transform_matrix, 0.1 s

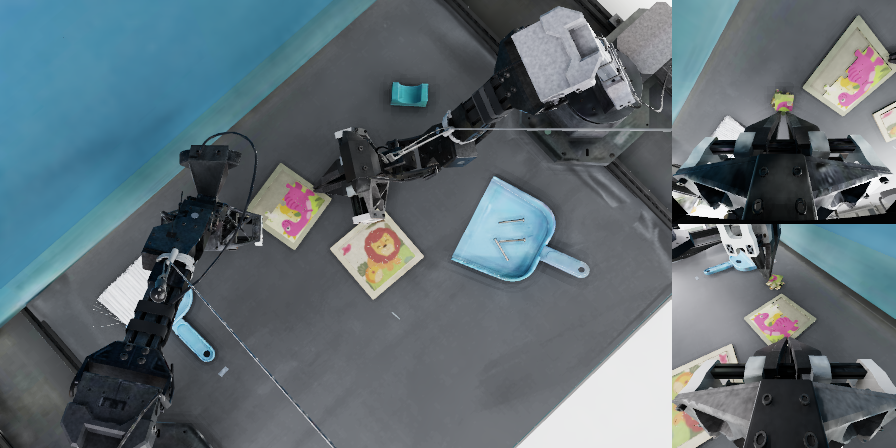R 189 -42 16, 43 73 -52, 86 -51 1, 0. L 236 131 29, 1 -2 -100, -68 -73 1, 6. Camera -37 123 1396, 12 -10 -99, -67 -74 0
right matrix: 0.260 0.863 0.433 0.189 0.453 -0.505 0.735 -0.042 0.853 0.005 -0.522 0.016; gripper: 0.000
left matrix: 0.730 -0.683 0.007 0.236 -0.683 -0.730 -0.023 0.131 0.021 0.012 -1.000 0.029; gripper: 0.006

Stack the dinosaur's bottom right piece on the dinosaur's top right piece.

right matrix: 0.268 0.863 0.428 0.188 0.466 -0.505 0.727 -0.043 0.843 0.004 -0.538 0.014
left matrix: 0.740 -0.672 -0.011 0.235 -0.672 -0.740 0.006 0.138 -0.012 0.003 -1.000 0.016; gripper: 0.019
